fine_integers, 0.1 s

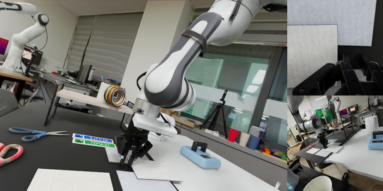R 462 166 30, 0 5 -100, 11 99 5, 25. Camera 50 397 264, 88 -47 0, -44 -84 30
46172,16551,2992,1783,31344,787,2451

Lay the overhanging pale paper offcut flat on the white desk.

46325,16505,4009,1786,31346,766,2491
